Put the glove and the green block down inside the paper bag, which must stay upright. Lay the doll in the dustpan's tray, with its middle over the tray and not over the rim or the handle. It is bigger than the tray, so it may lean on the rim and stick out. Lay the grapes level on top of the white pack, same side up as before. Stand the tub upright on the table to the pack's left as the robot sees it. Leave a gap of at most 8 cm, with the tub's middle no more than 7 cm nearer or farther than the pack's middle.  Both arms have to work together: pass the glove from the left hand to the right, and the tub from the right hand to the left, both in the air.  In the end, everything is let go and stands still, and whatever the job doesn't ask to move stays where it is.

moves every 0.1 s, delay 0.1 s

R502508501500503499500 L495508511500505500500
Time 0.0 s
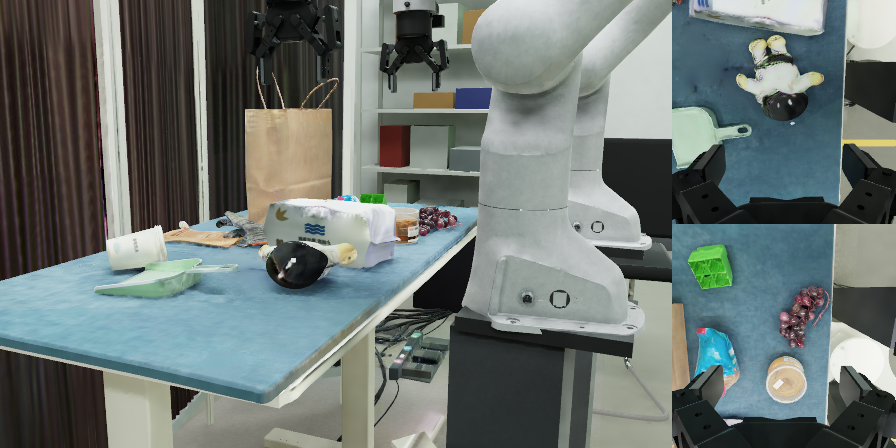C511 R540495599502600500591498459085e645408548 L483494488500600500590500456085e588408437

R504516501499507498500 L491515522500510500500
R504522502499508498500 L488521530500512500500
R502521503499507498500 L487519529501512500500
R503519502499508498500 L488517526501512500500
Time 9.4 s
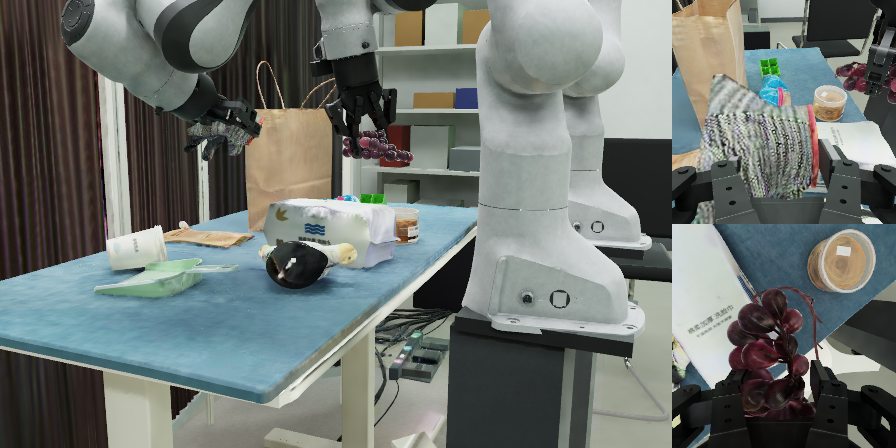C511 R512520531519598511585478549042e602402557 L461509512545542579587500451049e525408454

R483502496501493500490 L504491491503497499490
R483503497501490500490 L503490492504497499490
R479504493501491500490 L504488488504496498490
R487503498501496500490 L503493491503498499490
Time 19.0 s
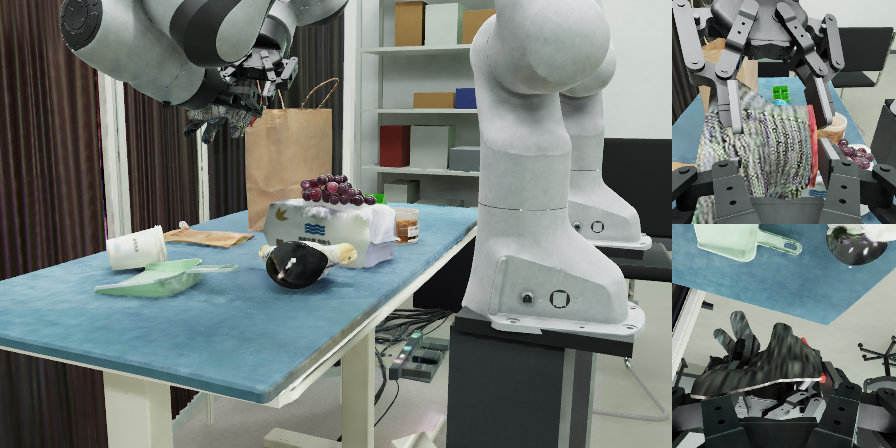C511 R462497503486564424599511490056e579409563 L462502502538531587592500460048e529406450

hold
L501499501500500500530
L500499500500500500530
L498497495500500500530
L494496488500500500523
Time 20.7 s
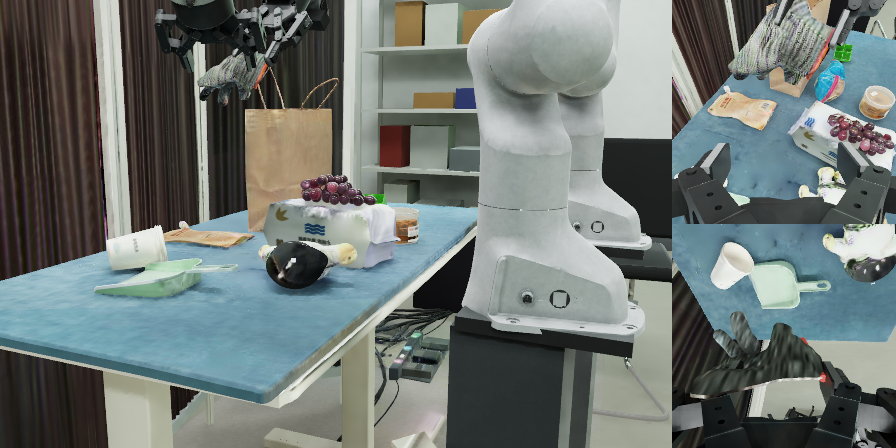C511 R463481524461579452584510447056e601402559 L458488489499561579600500501078e566401453

R504492530505515495490 L508522506488485499484
R504492531505515495490 L507522505488485499484
R505494531505515494490 L508521504488485499487
R506494530505516494490 L508521504488485498500
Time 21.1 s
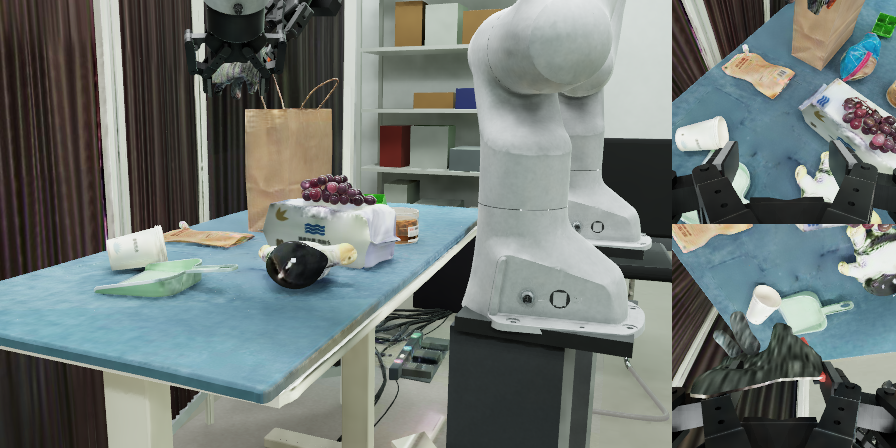C511 R464478537457584467570509430056e606401558 L462496492486574566597499522064e580404457

R505494530505516494490 L508521504488485497500
R505495530504515494490 L509520504488486497500
R505496530503515493490 L509520503489486497500
R504495531503516493490 L510520502489485496500
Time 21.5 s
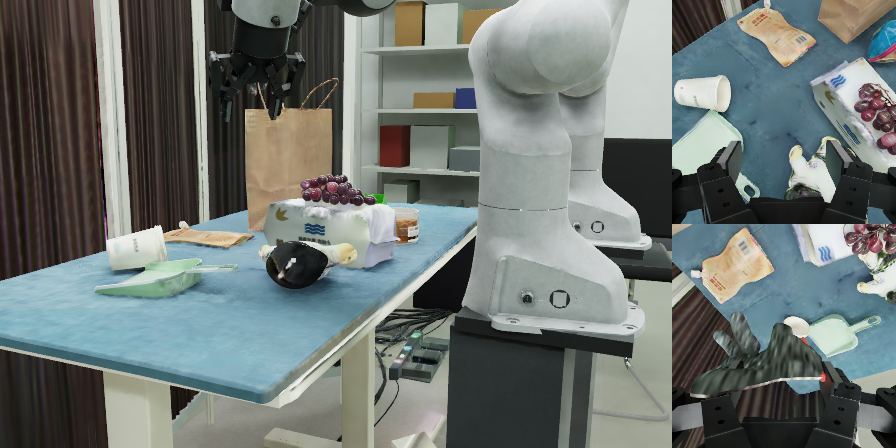C511 R466477550459590482553507415056e609401557 L466505494478584549591499542062e589407462

R504495530503516493490 L510520502489485495500
R504496529502515493490 L510519502489486495500
R504498530502515493490 L509519501489486494500
R503498531502515493490 L510518500490485493500
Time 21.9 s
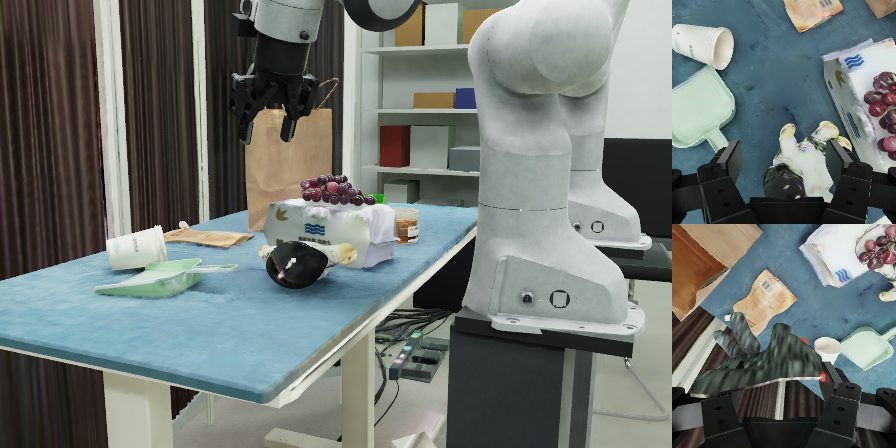C511 R468475564466594494532506406056e608401558 L472514496477592531579499561062e593410467

R503498530501516493490 L511518499491486493500e504508522
R503497529500516493490 L512517500491486493500e503508522
R503497530500515493490 L512517499491486492500
R503498529500515493490 L512516500492486492500
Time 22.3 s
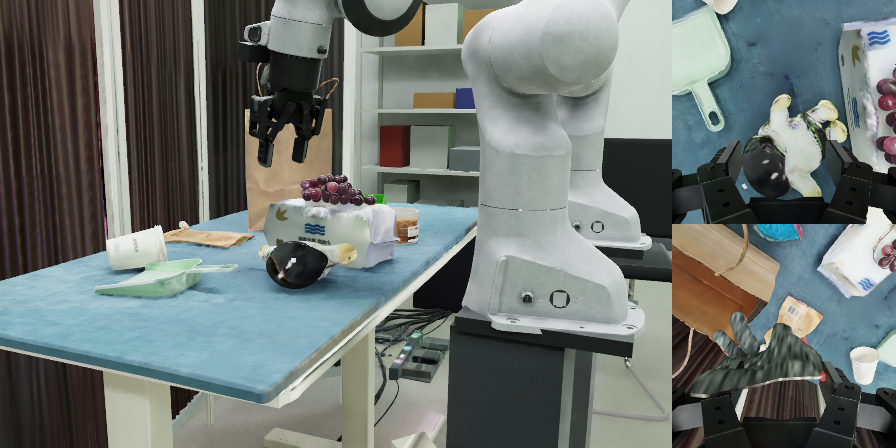C511 R470475577475597502509504401055e604401560 L478523496484598514564499577062e594413475

R503498529499515493490 L512515498493486491500
R504498529498515493490 L513516498493487491500
R504498530498516493490 L514514498494487491500
R503499530498515493490 L515514496495486491500
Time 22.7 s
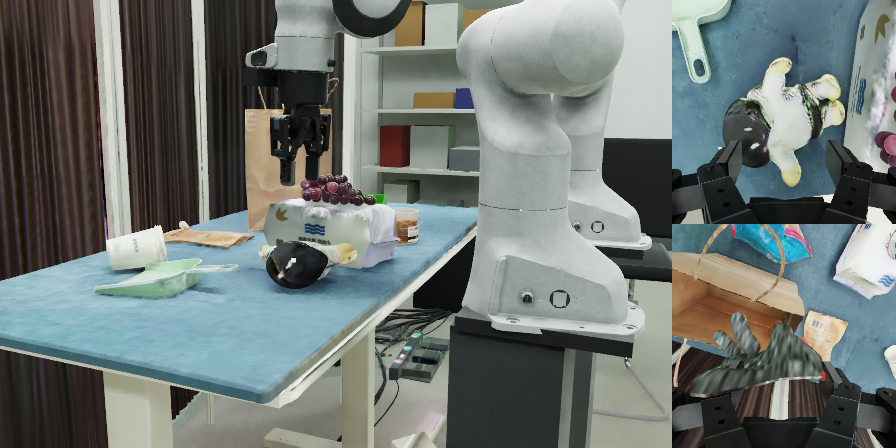C511 R471475589486599504486502401055e599402564 L485530496497600502547500588062e592414480

R501499516499508496490 L507507496497492495500
R501499514499507497490 L505505497497494495500
R504499515499510496490 L508505497497492494500
R503499519498510496490 L510507495497492493500e493501509
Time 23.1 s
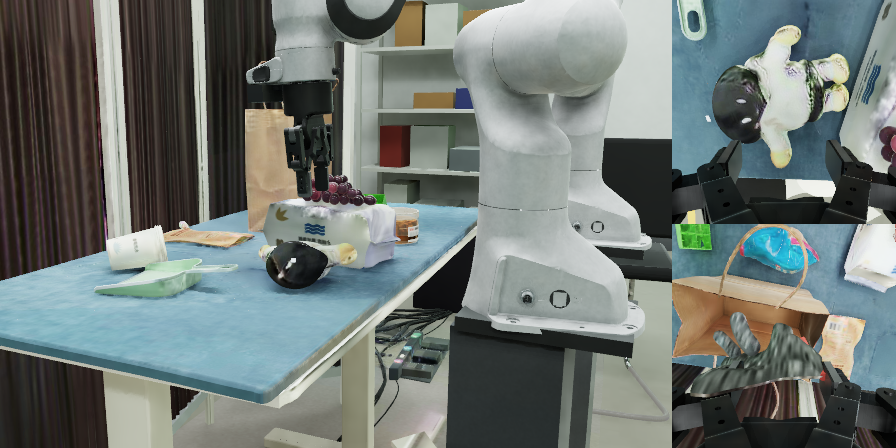C511 R472475597493600504471502404055e594403568 L491534494507600497533500594062e590414483

R500499512498505498490 L501503498499496498500
R501499506499504498490 L502502498499497498500
R503498506499505498490 L503502498499496498500
R501498510499505498490 L504502496499496497500
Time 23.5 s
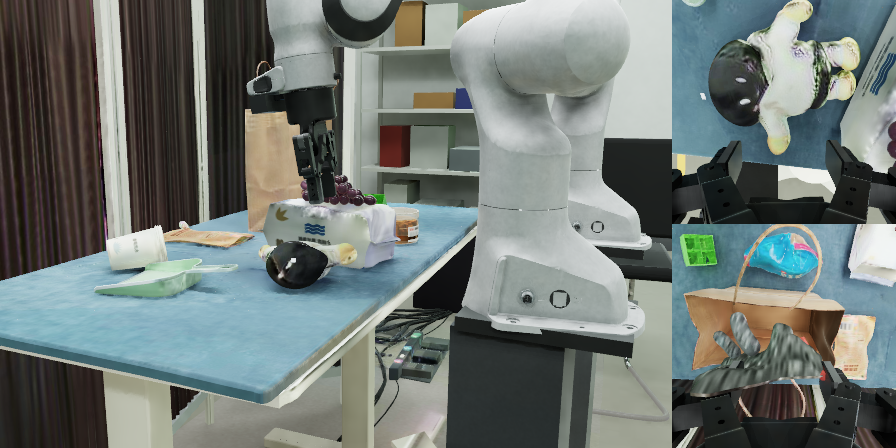C511 R473475602497600502462501407055e591404571 L494536493514599496526500597062e588414485

R501500510499504498490 L502501496499496498500
R501499506499503498490 L502502497499496498500
R501498506499503499490 L502502498499497498500
R501498507499504499490 L502502498500497498500
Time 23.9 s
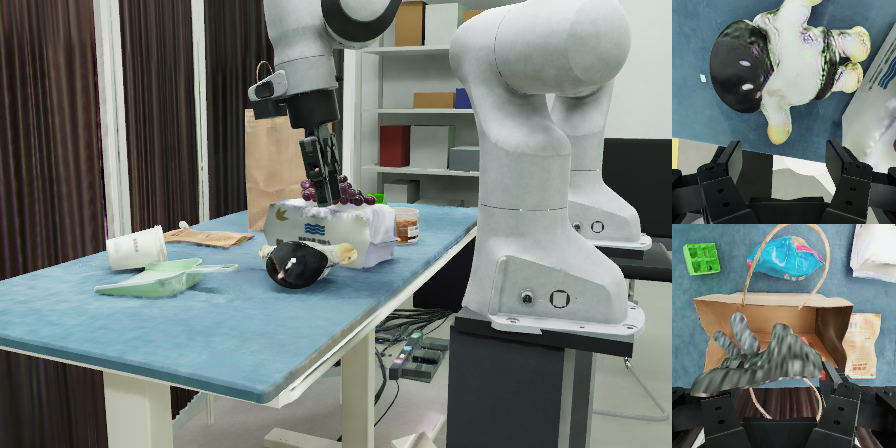C511 R473475606499600501457500410055e590405573 L497537492518598496520501598062e587414485

R501500506499503499490 L500501498
L498500499
L498500500
R501498499 L497499500
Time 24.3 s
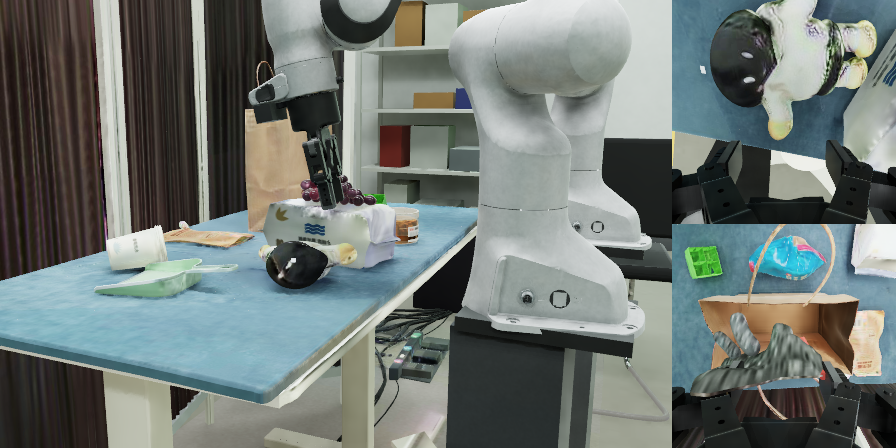C511 R473475608500600500455500411055e589405574 L497537491520598496518500598062e587413485

R501498499 L497499500
hold
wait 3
R501513499 L501503500
R501527499 L501507500499499499500
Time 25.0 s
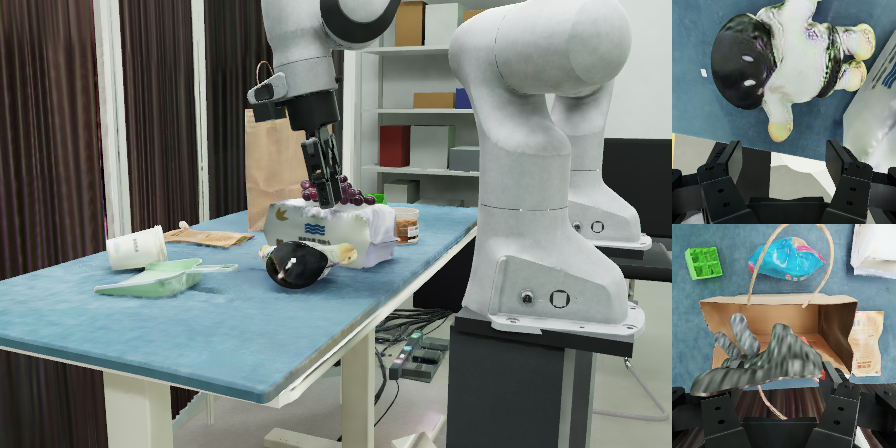C511 R474475608500600500454500411055e589405574 L497537491520598496518500598062e586413485

R500536500 L502509499
R499533501 L501509499
R500529501 L501508500
R500530501 L502509500
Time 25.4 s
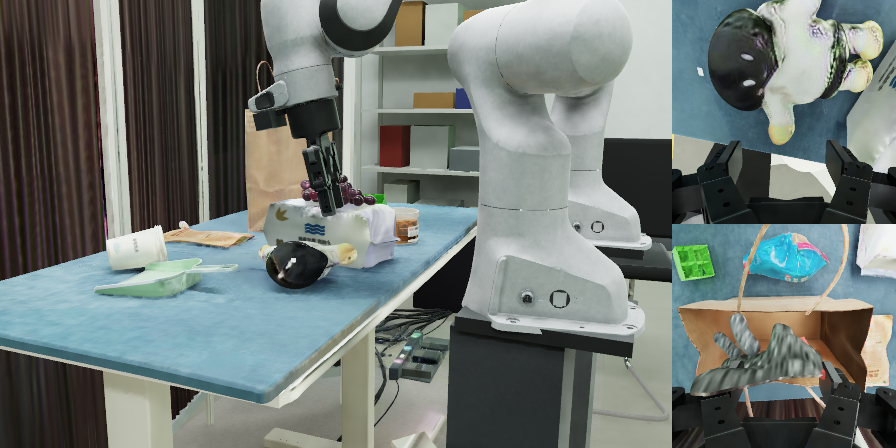C511 R474488607500600499454499411055e588406574 L498540491521598496517501598062e583412485

R499532501 L501509500500499500500
R498532502 L501508499
R499531502 L502508500500499501500e497501505
R500531501 L502508500e498502505
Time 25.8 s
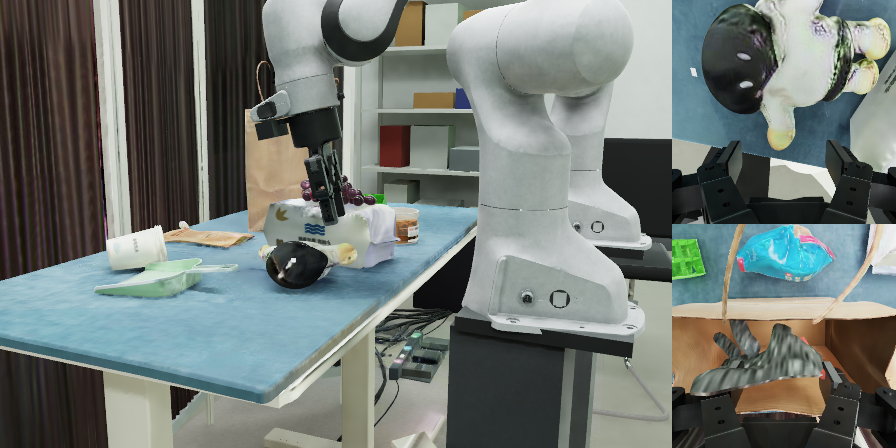C511 R474502607500600499454499411055e585407576 L498543491521598496517501599062e580411485

R500532501 L502509500500499500500
R499532501 L501508499
R499531502 L501509500
R499531501 L501509500
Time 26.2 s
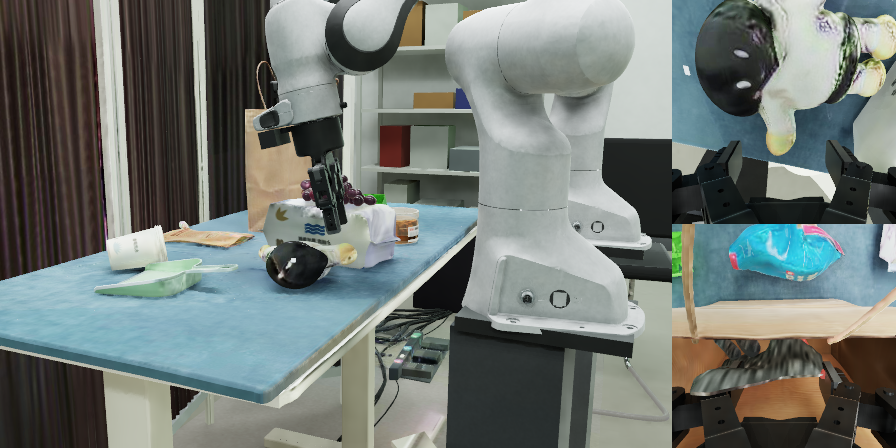C511 R474515607500600499454499411055e582409578 L499547491521598496516501599062e578411486

R499531501 L502509500
R499532501 L501508499e496501505
R499529502 L501508500e496502505
R499525502 L501508500
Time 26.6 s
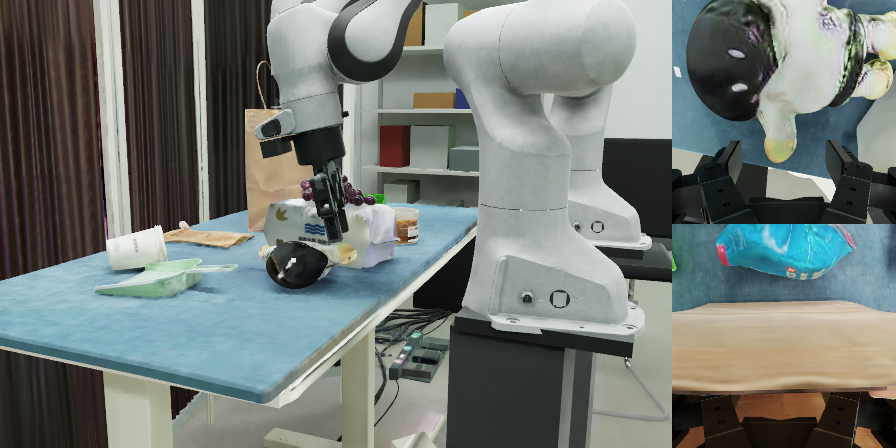C511 R474528607500600499454499411055e578411581 L500550491521598496515501599062e575410486

R499519501 L501506500
R499515501 L502509499
R499512501 L502511499
R499511501e493503496 L502512500
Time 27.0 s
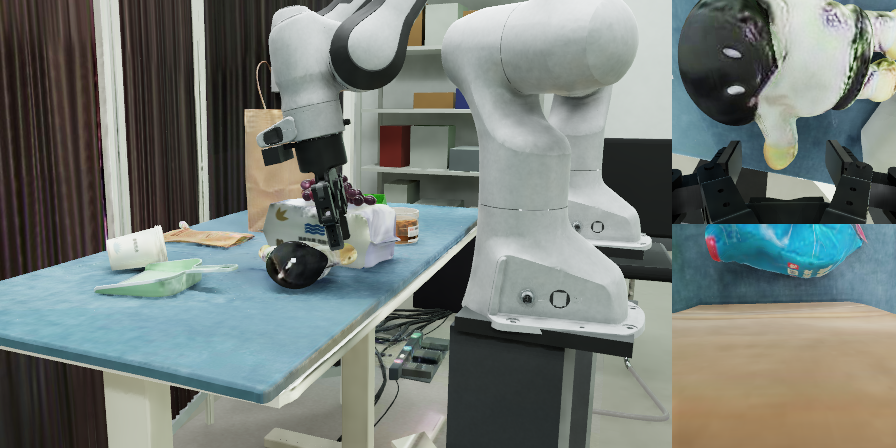C511 R474536607500600499454499411055e574414583 L500553491521598496516501599062e572410487

R499509501e493503495 L502509500
R499508499 L502508499e495502505
R500507501 L502507499e496502506
R500508502 L501507499
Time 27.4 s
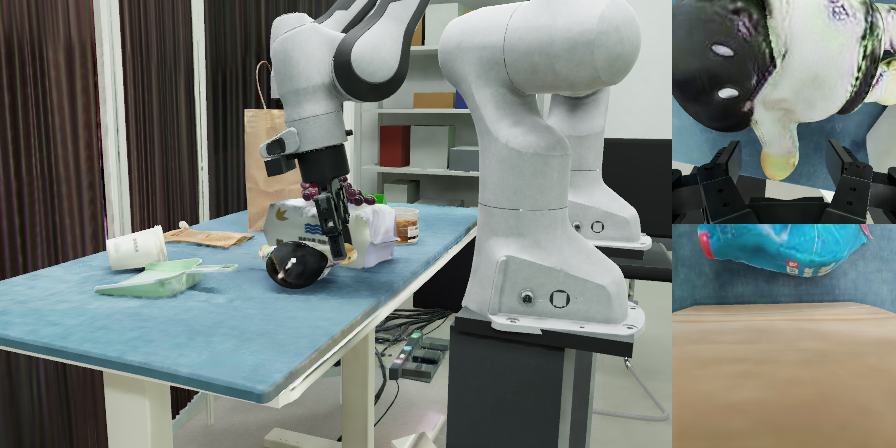C511 R474539607500600500454500411055e572415582 L501557491521598496516500599062e567409487

R500507501 L500506499
R500505501501499500518 L501505500500499500460
R500502501501499500518 L500503500500499500460
R499501501501500500518 L500501500500499500460
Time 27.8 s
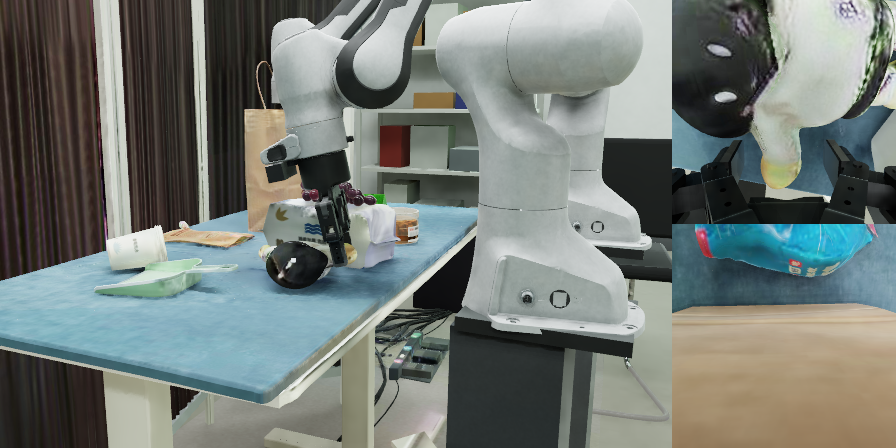C511 R474542607500600500455500411058e571415582 L502559490521598496515501599054e565409487

R499501501500500500512 L500500500500499500460e504502504
L500500500500500500460e504502504
L500500499500500500467
L501500500500500500476
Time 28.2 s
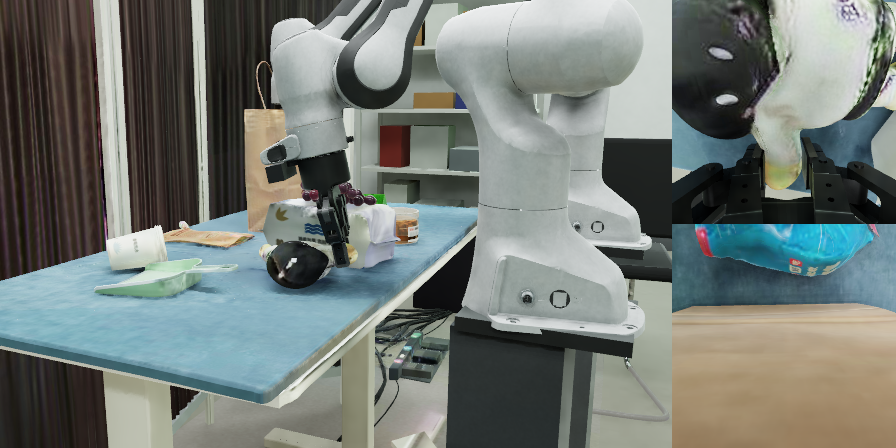C511 R474542607500600500455500411073e571415582 L501559490521598496515501599025e566409488

L501500500500500500476
L500500500500500500476
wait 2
R500488500 L499488499
R500476500 L498476499500502500490
R502466499 L493474499500507500490
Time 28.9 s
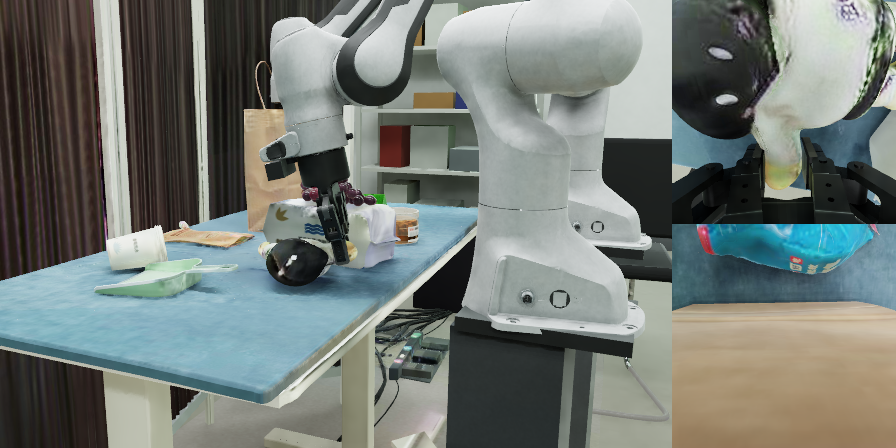C511 R474539608500600500455500411073e572415582 L501556490521598497515500599024e568410488

R502466498 L489480498501510500490
R501468499 L485488496502509499490
R501467500 L485491495502509499490
R502465499 L488494497501509499490
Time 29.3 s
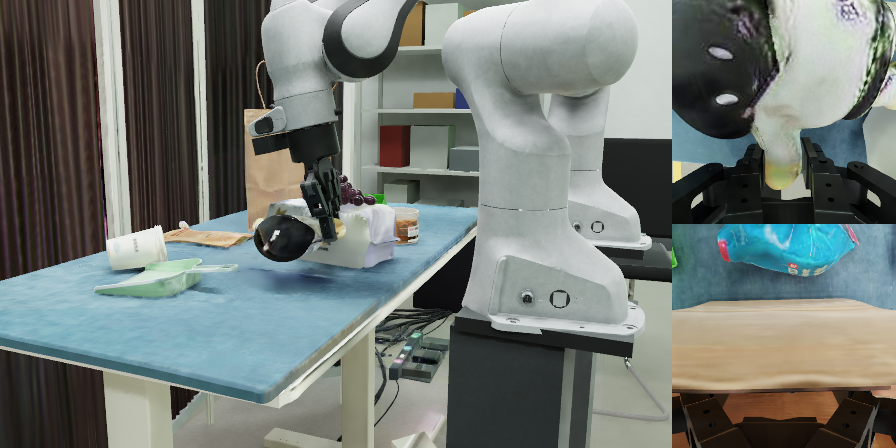C511 R473525608500600500455500411073e578411579 L496548489520598495528499596024e575411488

R502465498 L487494498501508500490e492499501
R502466499 L486494497501507499490e490499502
R502465501 L486495497501507499490
R502478500 L491497498501505499490
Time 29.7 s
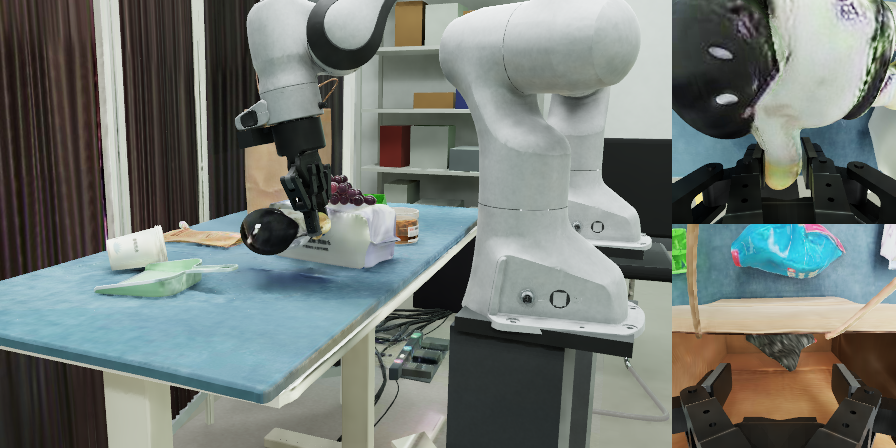C511 R474510608500600500455500411073e583408576 L491546488520598494540497592024e571410488

R506479503501494503500 L488497498501507500490
R509477508502488505500 L483496496501511500490
R510479508502492504500 L485496498501507499490
R515486511502491505500 L485497498501507499490
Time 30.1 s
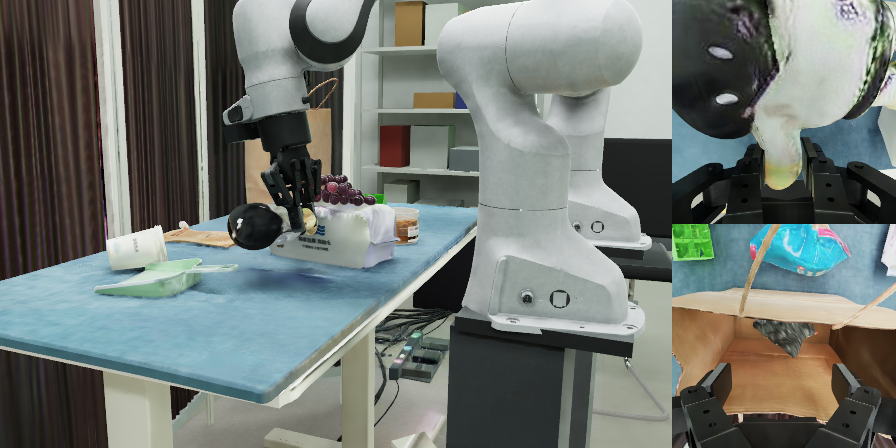C511 R476500610495600502464500407073e589405574 L486544487520598493550496586024e567409488

R517494516502486507500 L482496496501511499490
R526494525502485508500 L476495496501512499490
R528493524501485508500 L476495495502512498490
R523500520500485508500 L477496495501513499490
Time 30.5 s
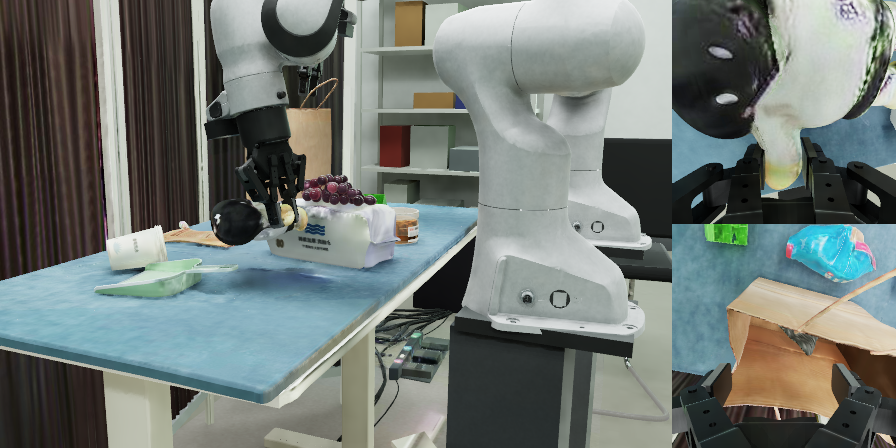C511 R483496618485599503484501401073e598402570 L478542485520598492563493577024e559407485

R524505522500485508500 L477496496501513499490
R525506523500485508500 L477497496501512499490
R524505522499485509500 L476497496502512499490
R524508521499485509511 L477497495501512499490
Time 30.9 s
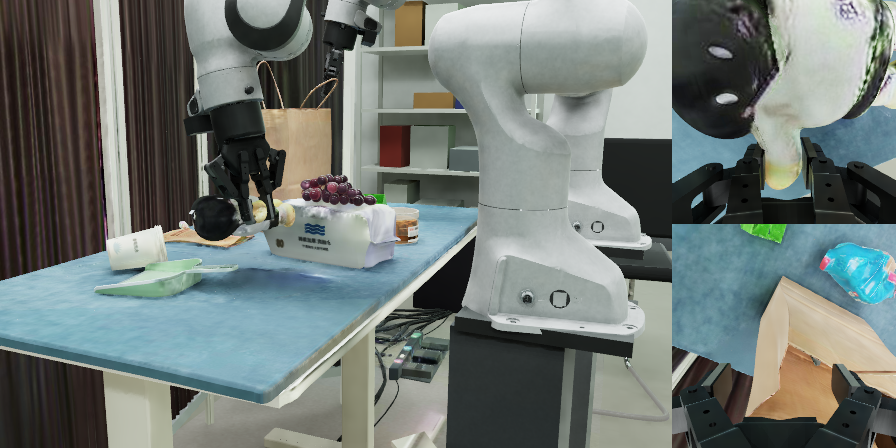C511 R493497628474596499507500400073e605401568 L469541483520597490577491564024e549406480

R524510521499485508511 L477497497501512498490
R523512520498485508508 L477496497501512498490
R521512519497485508500 L476496496501512498490
R521514520496485508500 L477497495501513499490
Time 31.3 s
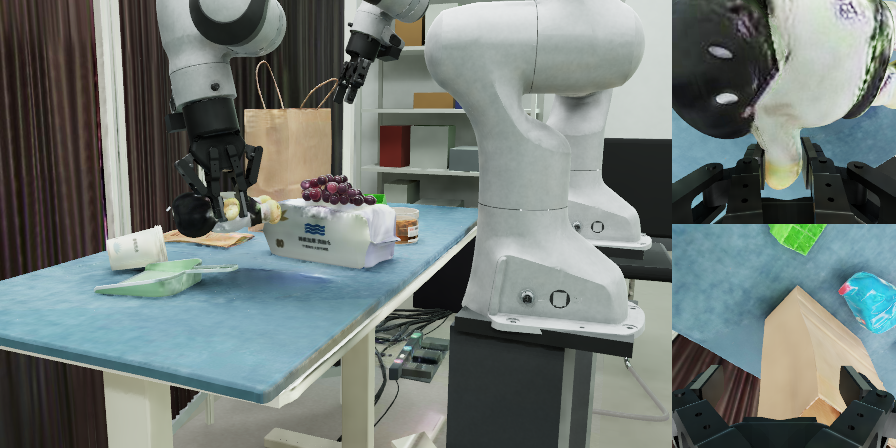C511 R503501637464593490529501404085e608401570 L459539481520597488587488548024e541407478

R521516520496484508500 L477498496500513499490
R519517519496484508500 L476497497501512499490
R519518518496485507500 L476497496501512498490
R518521516495485507500 L476498496501512498490
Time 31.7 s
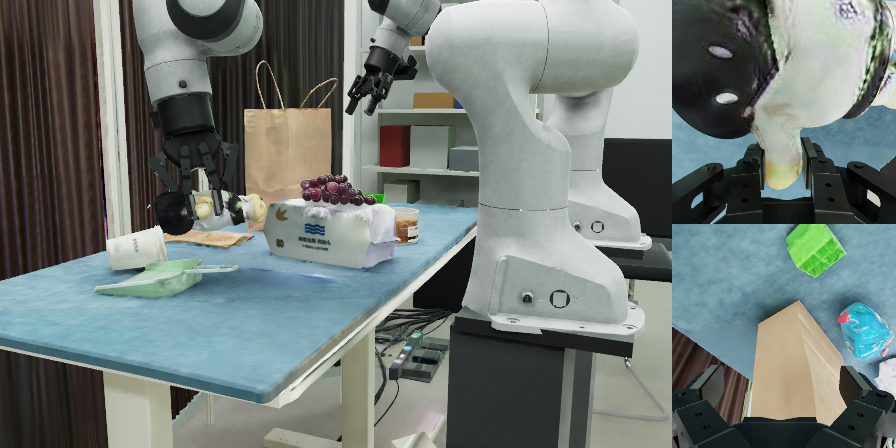C511 R512508646458587475551500414085e604402577 L450538479519597484594486530024e536410483

R517522516495485507500 L476498496501512498490
R516524516494485507500 L476498497500512499490
R514525514494484506500 L476498496500512499490
R512527511493484505500 L476499496500512498490
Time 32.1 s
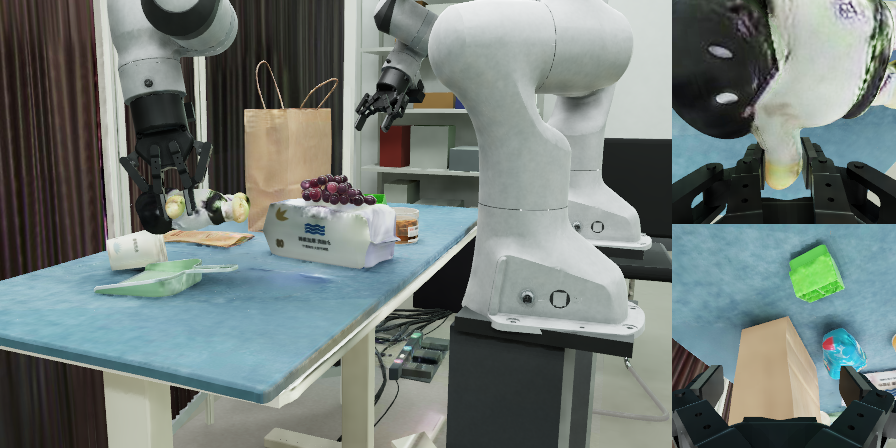C511 R520519652457581459569501428085e596406588 L440538477519596481598483512024e530414488

R511528510493485505500 L475499495501512498490
R510529507493485505500 L475499495501512498490
R509529506493485505500 L476500496500512499490
R505528504493486504500e477528529 L478501497500511499490
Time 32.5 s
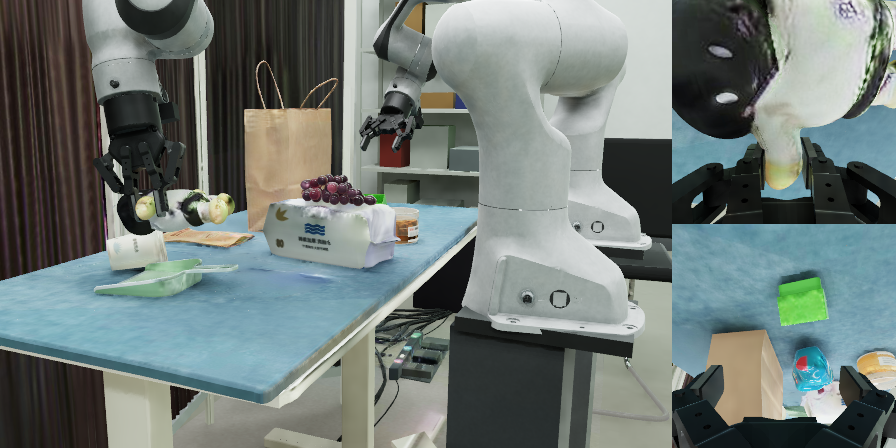C511 R525531655462573442584500446085e587416601 L431538474518596478598480493024e524419491

R503523502494488503500e480526523 L481502498500510499490
R502518501496490502500 L486502497500508499490
R501508500498495501500 L491500498500504500490
R502506500498496500500 L493501499500503500490
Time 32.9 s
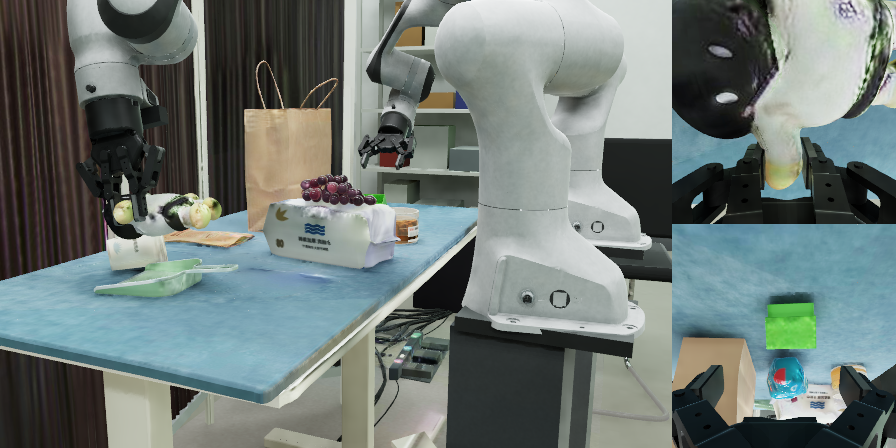C511 R526541656470567432592500460085e579426611 L424539473517596475596478481024e519423492

R501507498497495501500 L493502500500504500490
R501511499497495501500 L492503498500504500490
R501510500497496501500 L493502499
R501505499498497500500 L494500499500502500490e498505505
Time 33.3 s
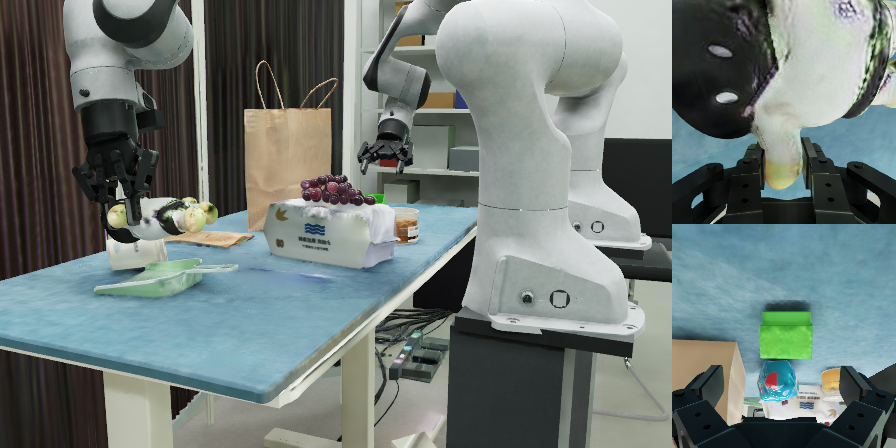C511 R526545656473564428594500466085e577430614 L423541473516595474594478476024e518424493

R500503499498497500500 L494500500500503500490e499505506
R500506499498496500500 L494501500500503500490
R501507499498496501500 L495501500500503501490
R501504501 L495499499
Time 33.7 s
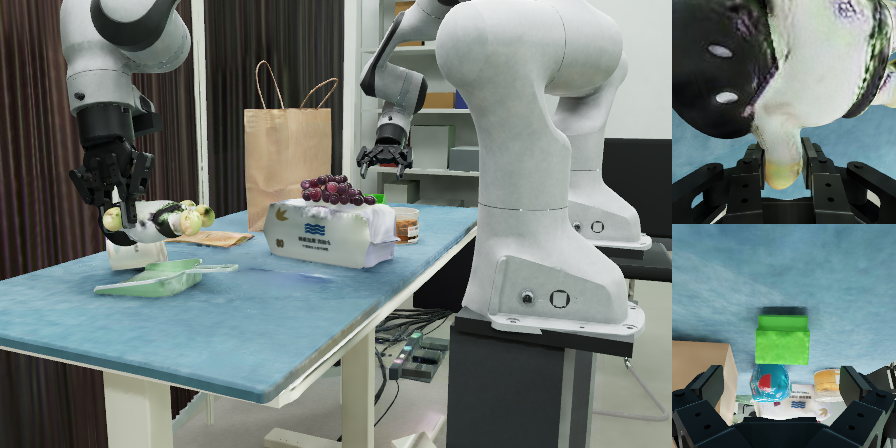C511 R526548655477562425596500471085e576433616 L421542473516595474593477472024e517426495

L497499499
R501498499 L498499500
R501498499 L498499500
R501499499 L498499500
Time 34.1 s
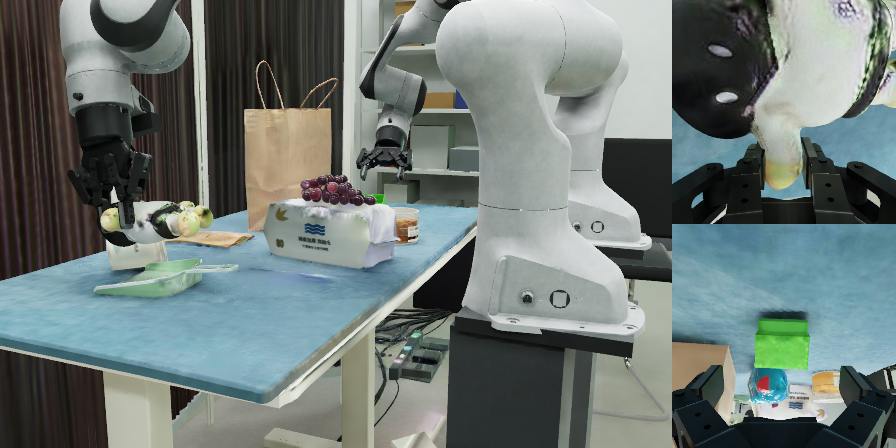C511 R526548656477562425596501472085e576434617 L420542473515595474593477471024e517426495

L498498500
hold
hold
hold
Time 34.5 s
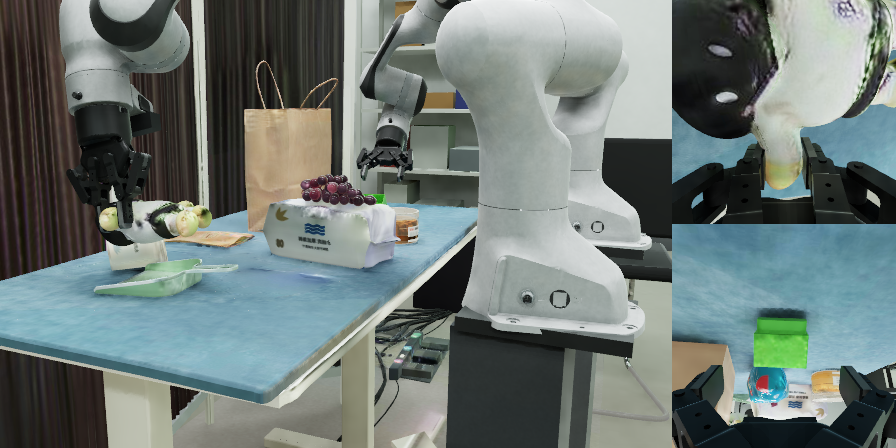C511 R527548656477562425596501472085e576434617 L420541473515595473593478471024e517426495

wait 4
R496508490 L500508500
R493517479 L500516500
R491522475 L499520500
R492518480 L499517500
R495511488 L499511501
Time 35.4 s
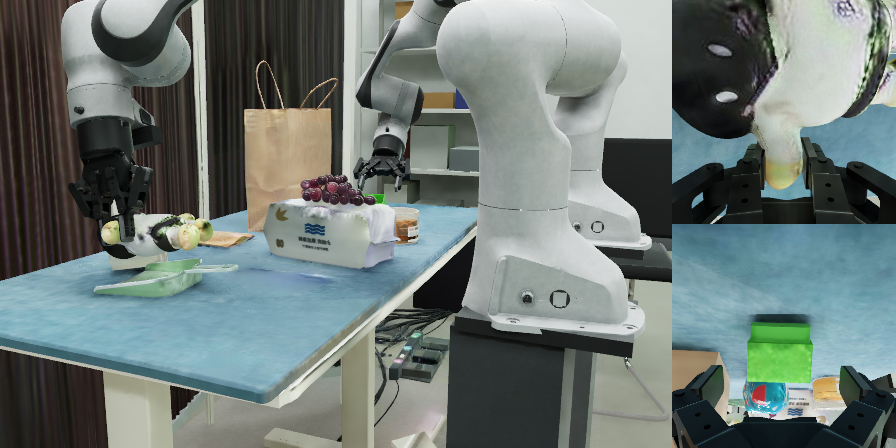C511 R524555647478562424596500472085e574434616 L420547472515595473593478472024e515429496

R497508490 L499511500e497511510
R497508490 L499513499e497513512
R496507492 L498513500
R497506494 L498509501
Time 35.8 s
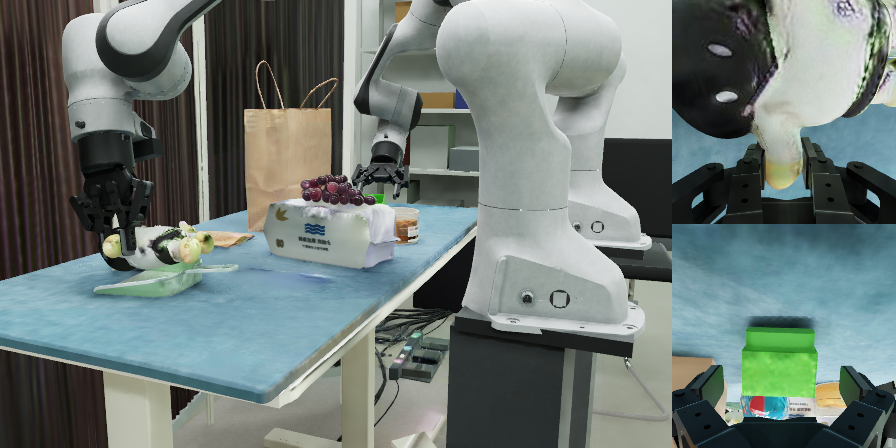C511 R523558643478562424596500472085e573434615 L420552472515595473593477472024e514432499

R498505495 L498505500
R498505495 L499507499
R497505495 L499508500
R497505496 L499508501
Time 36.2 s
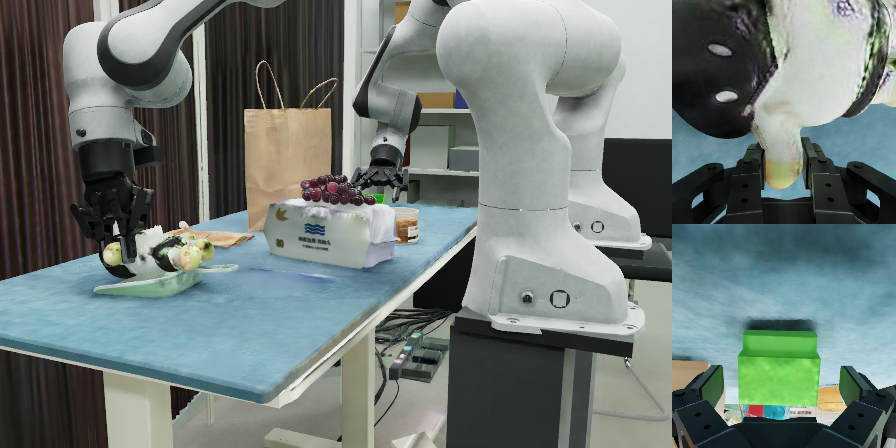C511 R522560641478562424596500472085e572434614 L420555472515595473593478472024e513433500

R498504498500501500460 L498505500500500500530e499509508
R499502499500501500460 L498505500500500500530e500509508
R499501500500500500460 L499504501500500500530
R499501501500500500460 L500501501500500500522
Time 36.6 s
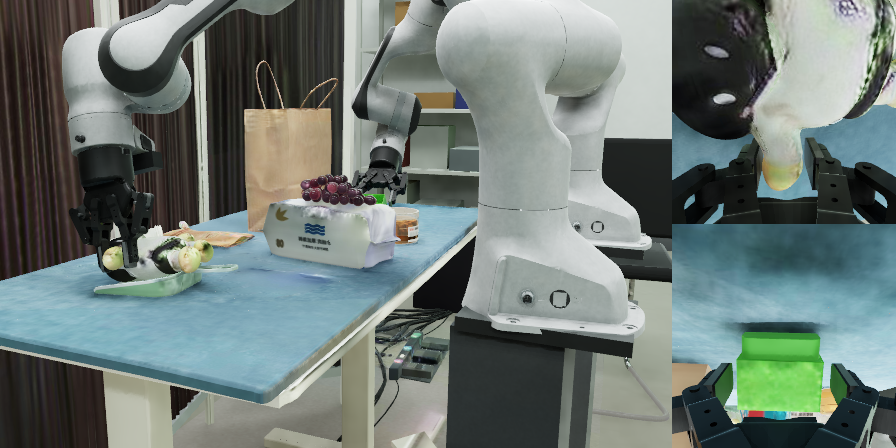C511 R522561640477562424596500471067e572434614 L420556472515595473593477472036e513435501

R499501501500500500460 L499498500501500500514
R500501500500500500460 L499499499500500500506
R500501500500500500460
R500501500500500500460
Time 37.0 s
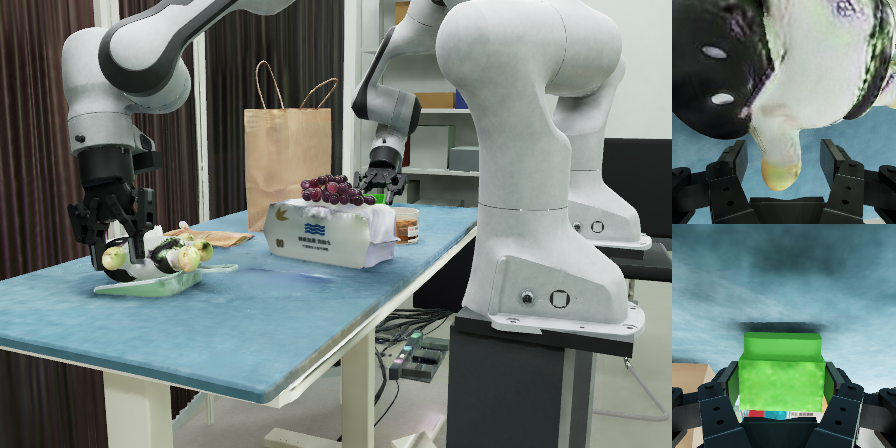C511 R522561640477562425596500471058e572434614 L420556472515595474593477471054e513436501

hold
hold
hold
R500487500501501500490 L498486504
R500474500 L496473508
